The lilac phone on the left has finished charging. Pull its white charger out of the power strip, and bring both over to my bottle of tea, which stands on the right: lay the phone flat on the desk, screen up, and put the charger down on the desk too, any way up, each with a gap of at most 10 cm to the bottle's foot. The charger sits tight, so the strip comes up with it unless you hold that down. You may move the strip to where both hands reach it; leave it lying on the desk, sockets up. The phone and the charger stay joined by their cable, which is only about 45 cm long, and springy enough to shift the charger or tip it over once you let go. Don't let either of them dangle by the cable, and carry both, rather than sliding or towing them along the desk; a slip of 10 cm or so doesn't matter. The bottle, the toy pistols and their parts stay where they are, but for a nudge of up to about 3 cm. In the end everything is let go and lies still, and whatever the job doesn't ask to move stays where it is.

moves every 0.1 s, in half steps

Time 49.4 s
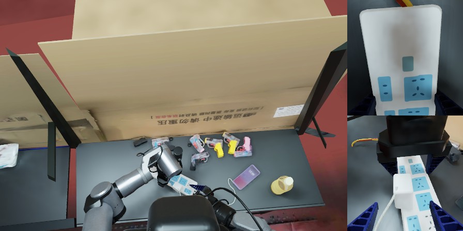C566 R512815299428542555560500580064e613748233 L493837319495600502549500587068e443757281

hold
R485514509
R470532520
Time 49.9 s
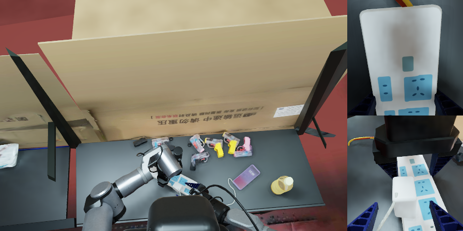C566 R507821302428542555560500580064e608754237 L493837319495600502549500587068e443757281

R470526524
R472520522
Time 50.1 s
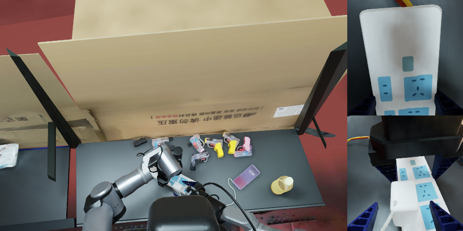C566 R504823305428542555560500580064e605757240 L493837319495600502549500587068e443757281

R485510513500502498460
R496502504500500500460
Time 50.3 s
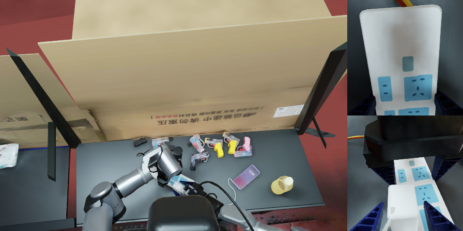C566 R503824306428542555561500579043e604758241 L493837319495600502549500587068e443757281

R498498498500500500460
R498498500500500500466
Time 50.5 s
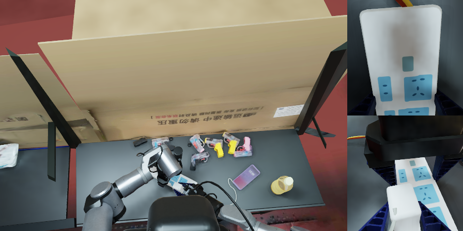C566 R502824306428543555561500579035e604758241 L493837319495600502549500587068e443757281

R498498500500500500466
R500498500502500500466
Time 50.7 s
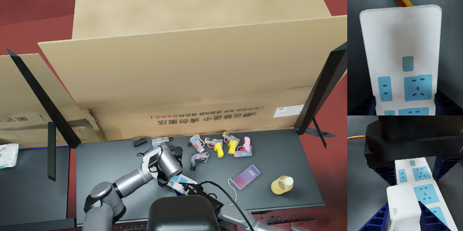C566 R502824306428543555561500579035e604758241 L493837319495600502549500587068e443757281

hold
hold
